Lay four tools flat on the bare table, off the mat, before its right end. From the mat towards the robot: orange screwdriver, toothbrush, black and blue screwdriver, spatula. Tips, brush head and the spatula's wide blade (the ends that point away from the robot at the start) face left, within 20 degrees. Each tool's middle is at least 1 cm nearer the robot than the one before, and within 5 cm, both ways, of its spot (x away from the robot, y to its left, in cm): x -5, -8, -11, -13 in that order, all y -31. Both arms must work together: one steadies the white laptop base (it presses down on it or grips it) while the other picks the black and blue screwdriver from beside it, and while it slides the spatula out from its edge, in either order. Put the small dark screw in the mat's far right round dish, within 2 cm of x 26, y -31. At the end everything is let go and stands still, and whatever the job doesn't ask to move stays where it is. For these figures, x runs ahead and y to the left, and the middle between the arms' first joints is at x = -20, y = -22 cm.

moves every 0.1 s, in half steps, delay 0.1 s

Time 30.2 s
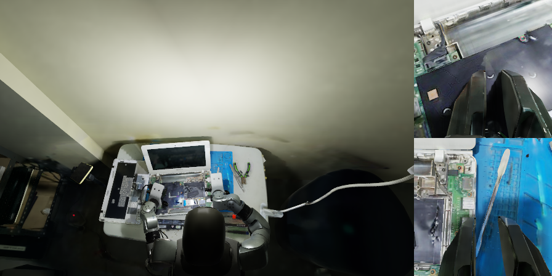C565 R506784324500580561600503497016e546750271 L447793318528563572593500463012e449760242

R524552530493542491500 L501510494
R524536507499520495500 L503510495
R509518501498508499500 L503510495
R504506500 L503510495
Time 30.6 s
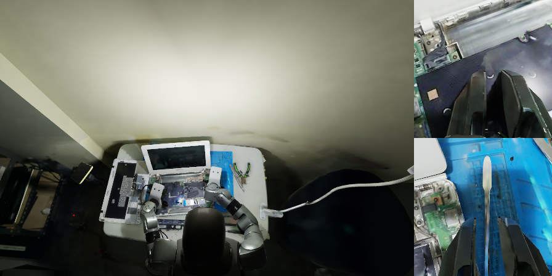C565 R509790328513581558598499478016e538749274 L447793318528563572593500463012e449760242

R504504500 L503510495
R504504500 L503510495
R503502499 L503510495
L503510495
R504502500 L503510495
L503510495
L503510495
L503510495
L503510495
R503512499 L503510495
R503520499 L503510495
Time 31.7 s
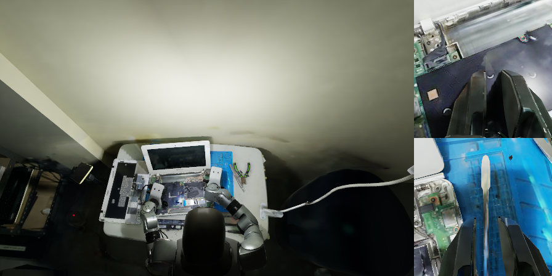C565 R509791328513581557598499478016e538750273 L447793318528563572593500463012e449760242

R504530500 L503510495
R503534499 L503510495
R500532500 L503510495
R500528500 L503510495
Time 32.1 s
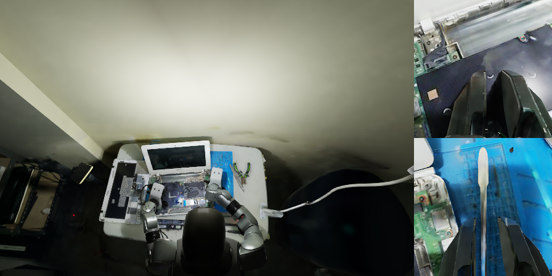C565 R510796328514581557597499477016e538750273 L447793318528563572593500463012e449760242

R501520498501498498494 L503510495
R499514497501498498494 L503510495
R501512494498498496487 L503510495
R502512492497498498489 L503510495
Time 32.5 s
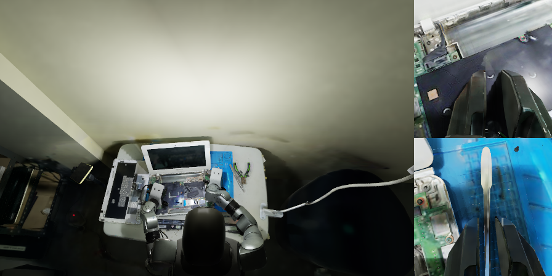C565 R510797329514580559597500477005e537750273 L447793318528563572593500463012e449760242

R502512489 L503510495
R502512489 L503510495
R502512489 L503510495
R505508491 L503510495
R506506494 L503510495
R514502499 L503510495
R521498503 L503510495
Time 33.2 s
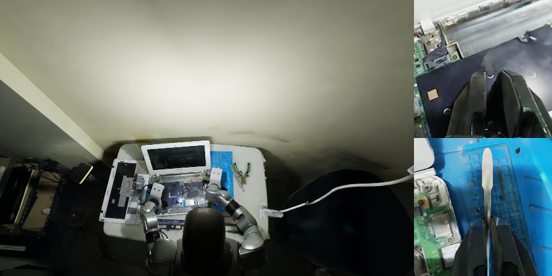C565 R510797329512580559598501479004e538750273 L447793318528563572593500463012e449760242

R531488507 L503510495
R538480511 L503510495
R527448502499480497497 L501510494
R506424490499456502497 L502508497
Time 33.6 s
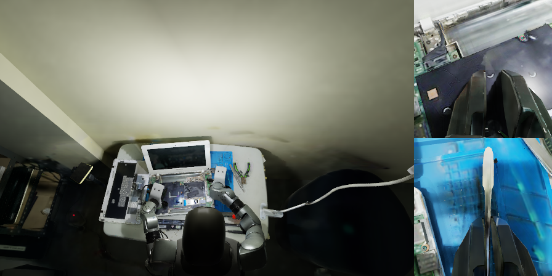C565 R516794330513581557598498481004e544749272 L447793318528564572593500464012e449760242

R499434443501436503497 L502508497
R496460400500426504497 L500508496
R498480371500422504497 L500508496
R494486366500418504497 L501508494
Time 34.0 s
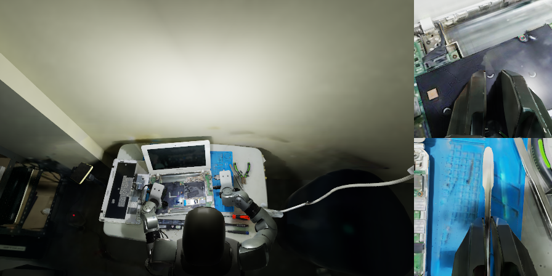C565 R520786317491581558598497519004e559745266 L447793318528564572593500464012e449760242

R495488364500420504497 L501508494
R499490365501422503497 L502508497
R501492366502422504497 L502508497
R501492368502422504497 L502508497
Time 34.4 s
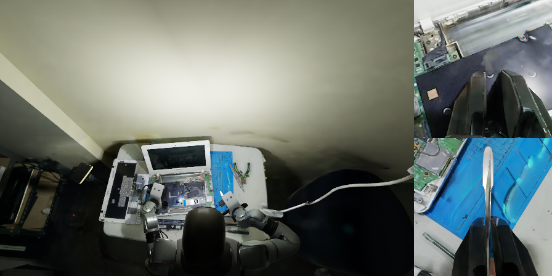C565 R522786292465583545578499562004e574734254 L447793318528564572593500464012e449760242

R502490371504422505497 L500508496
R503490369503422507497 L500508496
R503506378503422507497 L500508496
R498520390502420508497 L501508494
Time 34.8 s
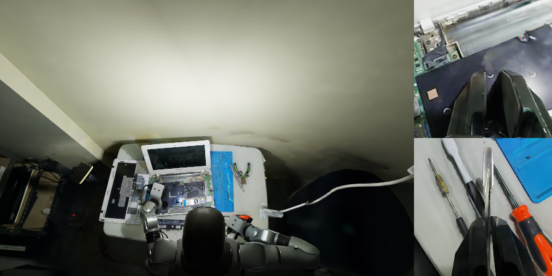C565 R525785270449582525543499590004e580721245 L447793318528564572593500464012e449760242

R499546427500434504497 L501508494
R507566453498446499497 L502508497
R508564475497470498497 L502508497
R512554479496486495497 L502508497
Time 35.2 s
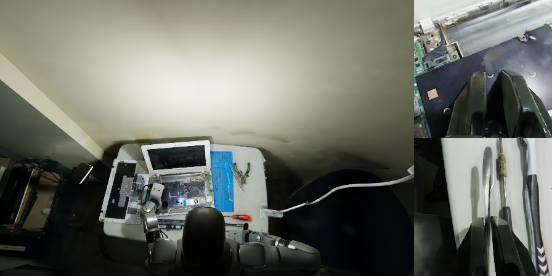C565 R523794263440580508510497599004e580722244 L447793318528564572593500464012e449760242

R511538481493496496497 L500508496
R509528485495498497497 L500508496
R509518485 L501508494
R511516486494500494497 L503508495
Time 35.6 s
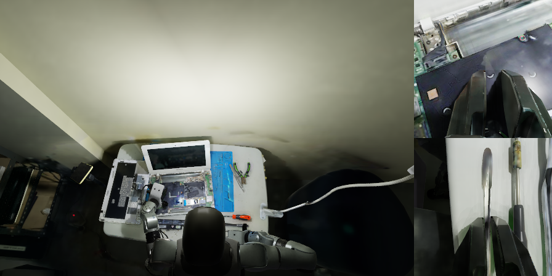C565 R523797262439579507508497600004e579726244 L447793318528564572593500464012e449760242

R514514485494502494497 L502508497
R515514486494502494497 L502508497
R516514484494502494497 L502508497
R517514482493502491497 L500508496
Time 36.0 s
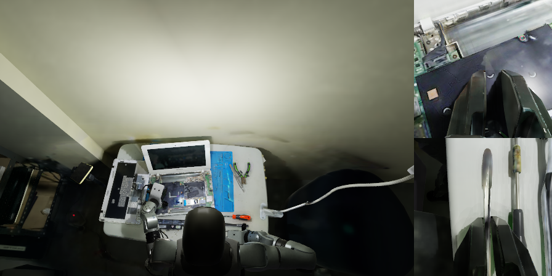C565 R522797262438578507507497600004e579726244 L447793318528564572593500464012e449760242

R517514482493502491497 L500508496
R516514481493502491497 L501508494
R516514481492502493514 L500496496
R516514481492502493508 L502482497
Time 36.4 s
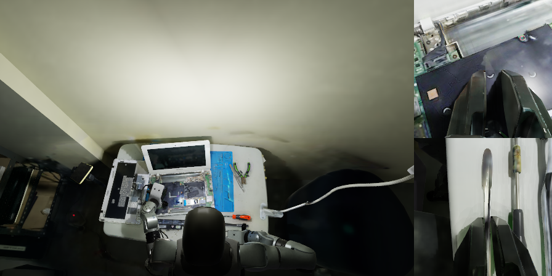C565 R522797263439579507507497600007e579726244 L447793318528564572593500464012e449760242

R516502481492502493500 L500466493
R517490480491502492500 L497456493
R514456485492512493500 L491440488
R502424492494524499500 L485434477
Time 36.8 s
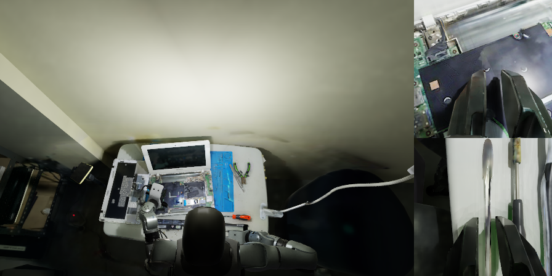C565 R525795262442581507509498600012e580723244 L446788315527567569594498465012e448759241

R495428536495544501500 L482430471
R486448578495558501500 L483430469
R488476609495562501500 L490450482
R495494614491560499500 L496472495
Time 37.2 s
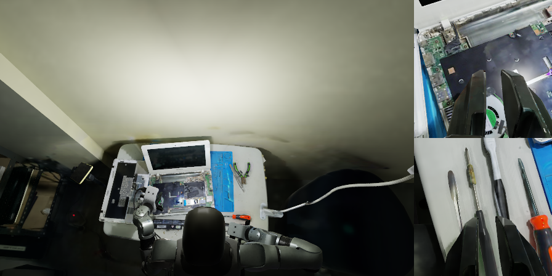C565 R522784275445580525537497593012e580721247 L443779310527567569594498465012e445758239

R502506618490560497500 L500486504
R510512620490562494500 L500490504
R511514618490562494500 L500490504
R515514620490560494500 L500490504
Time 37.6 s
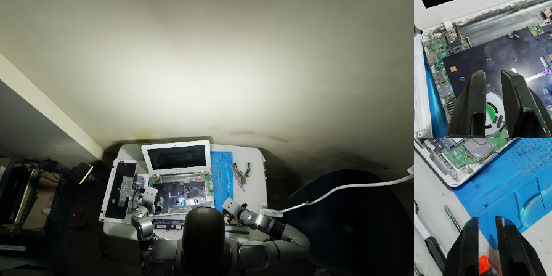C565 R519783298455579541567499574012e574732257 L443778310527567569594498466012e444758238

R515512623491560495500 L500490504
R515512628491562495500 L500490504
R515510628493564496504 L500490504
R517510629493564496500 L500490504
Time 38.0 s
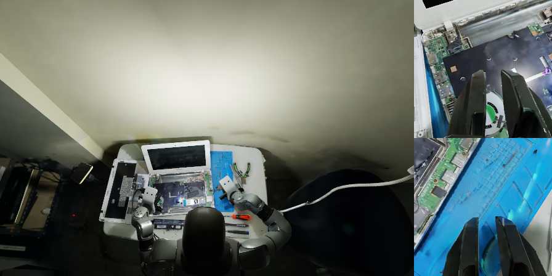C565 R518783321472580552588500548013e562740270 L443778310527567570594498466012e444757238

R517518620495560497500 L500490504
R516526614495558497500 L501494503
R521534578498542496500 L501496503
R525540545498528496500
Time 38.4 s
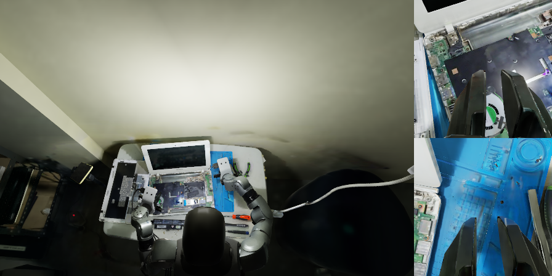C565 R517787340488582556598501518015e550740280 L443777310527566570594499465012e444757238

R519526518499514497500
R509508512501506498500
R505498508
R501496505
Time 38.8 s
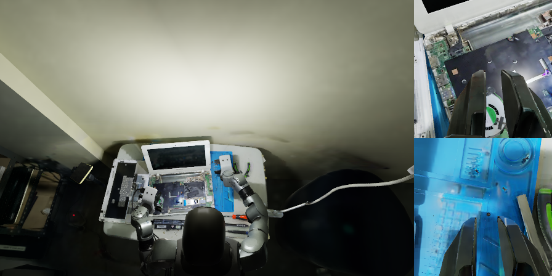C565 R519791341493583556599500513015e546740282 L443777310527566570594499465012e444757238

R501494505
R501494505
R501494505
R501494505
R501494505
R501494505
R501494505
R502496504
R502498504
hold
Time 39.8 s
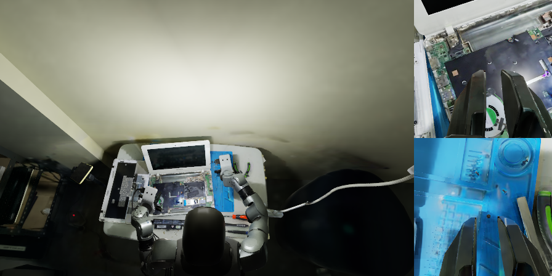C565 R519790342493582556599500513015e546740282 L443777310527566570594499465012e444757238

hold
hold
hold
R503508502
R503516502
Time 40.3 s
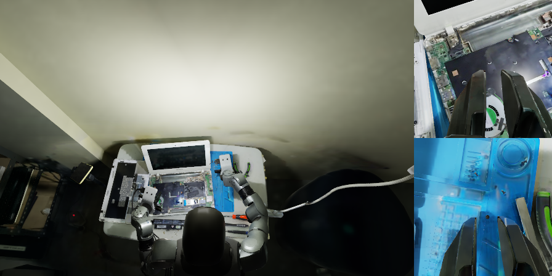C565 R519790342493582556599500512015e546740282 L443777310527566570594499465012e444757238

R505522503500500500495
R502522501500500500495
R500520500
R497518501
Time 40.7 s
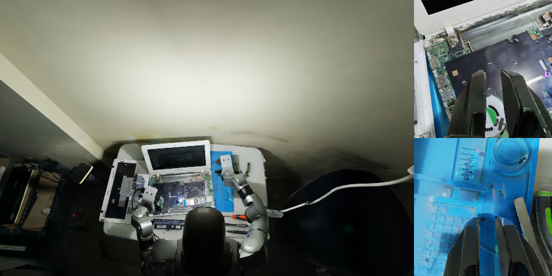C565 R520793343494582557599500512011e545740282 L443777310527566570594499465012e444757238

R498518499
R498516499
R497510501500498500495
R498506499500498500495
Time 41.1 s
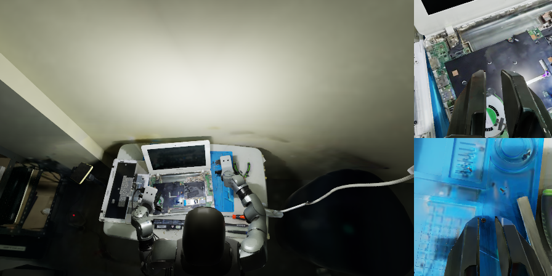C565 R520796343494582557599500512007e544740282 L443777310527566570594499465012e444757238

R498502499500498500495
R497502498
R497498498
R499492497
R498482496
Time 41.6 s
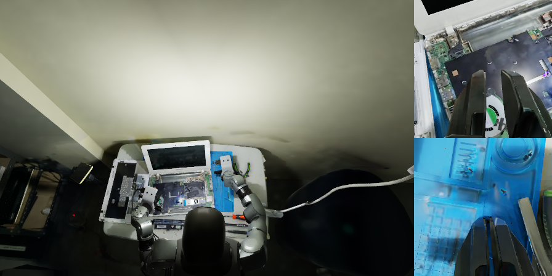C565 R520796343493582557599499513002e544740282 L443777310527566570594499465012e444757238

R497472498500500500504
R495480497
R495490497
R496496500
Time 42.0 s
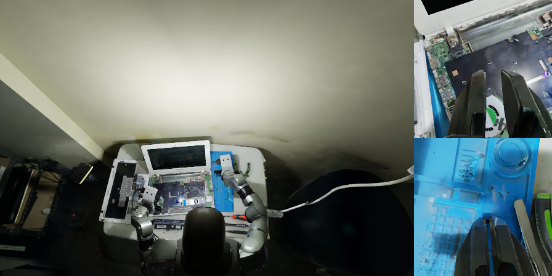C565 R520793343494582557599499513002e545740282 L443777310527566570594499465012e444757238

hold
hold
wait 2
R501494517510502503500
R505488535521502503500
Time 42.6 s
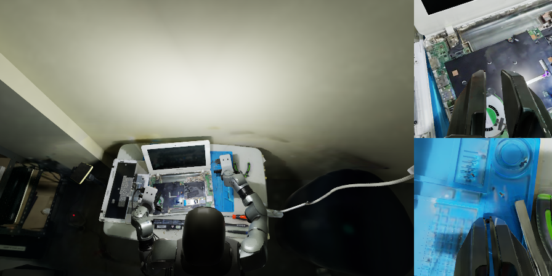C565 R520792343493582557599499512002e545740282 L443777310527566570594499465012e444757238

R511490560535504504500
R517498569540504503500
R519506570539504500500
R518508564538504499500
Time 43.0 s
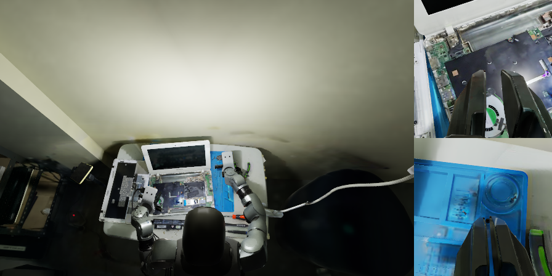C565 R522791354492567574600501509002e542740283 L443777310527566570594499465012e444757238

R516514540524502498500
R520518517512502495500
R516514505503500495500
R509512501
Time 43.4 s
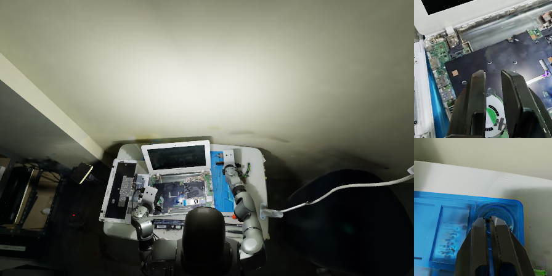C565 R522793359493560580600501508002e534739285 L443777310527566570594499465012e444757238

R507508500500498496514
R505506499500498496509
hold
hold
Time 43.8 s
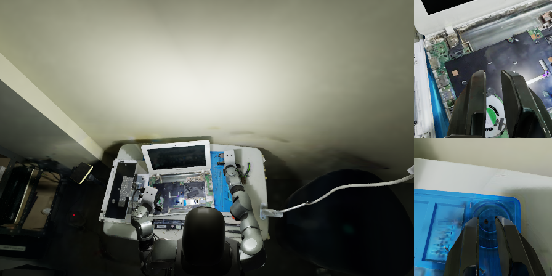C565 R524794359493560580600501507012e531737286 L443777310527566570594499465012e444757238

hold
hold
R498494499
R499488497
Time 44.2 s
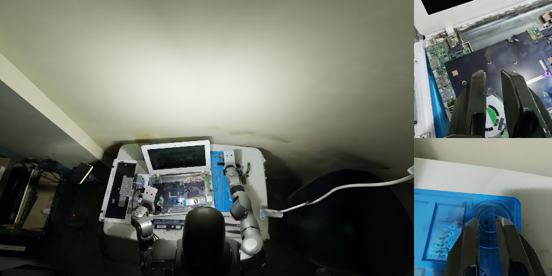C565 R523794359493560580600501508012e534738285 L443777310527566570594499465012e444757238

R498468485501498498508e586530472
R491452472500498500508
R471436450500494504531
R472430434500496504527
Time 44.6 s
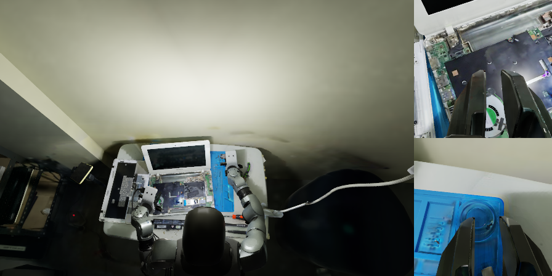C565 R525788355495559580600497508030e545742281 L443777310527566570594499465012e444757238

R481450454500498504515
R482468480501498505500
R497490498
R503494499
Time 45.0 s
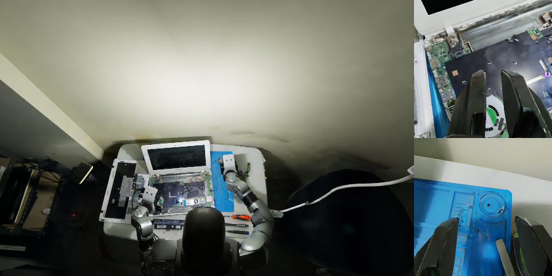C565 R522782350493559580599498511045e551743277 L443777310527566570594499465012e444757238

R507498500
R504498500
R507498500
R507498500
R507498500
R507498500
R507498500
R504500500
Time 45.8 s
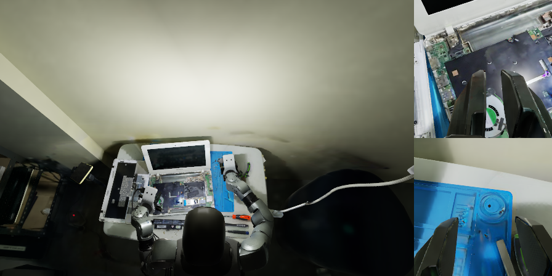C565 R522781350493559581599498510045e551743277 L443777310527566570594499465012e444757238

R504500500
R504500500
R504500500
R504500500
R504500500
R504500500
R504500500
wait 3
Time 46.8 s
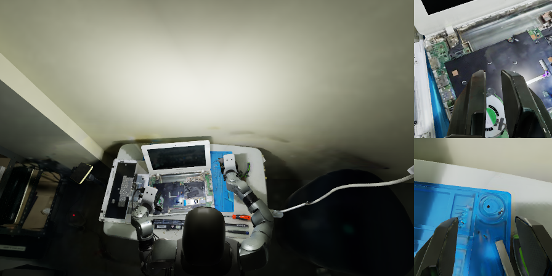C565 R523781350493559581600499509045e551743277 L443777310527566570594499465012e444757238

hold
hold
hold
hold
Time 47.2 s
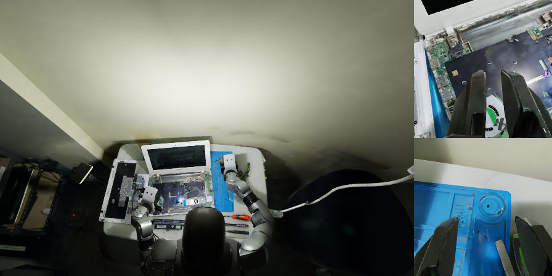C565 R523781350493559580600499509045e551743277 L443777310527566570594499465012e444757238

hold
hold
hold
hold
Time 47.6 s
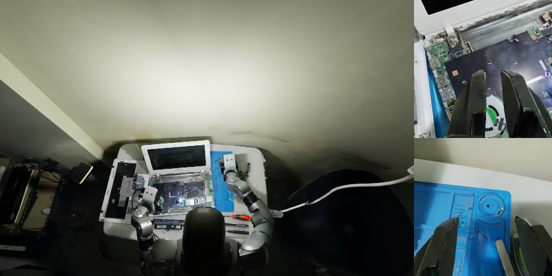C565 R523781350493559580600499509045e551743277 L443777310527566570594499465012e444757238

hold
hold
hold
hold
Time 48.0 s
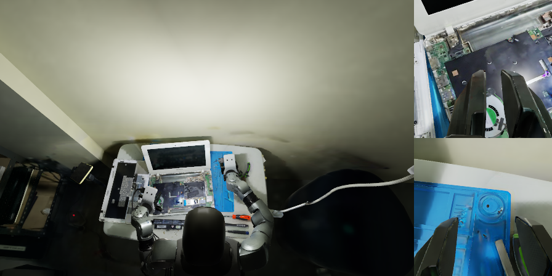C565 R523781350493559580600499509045e551743277 L443777310527566570594499465012e444757238

done
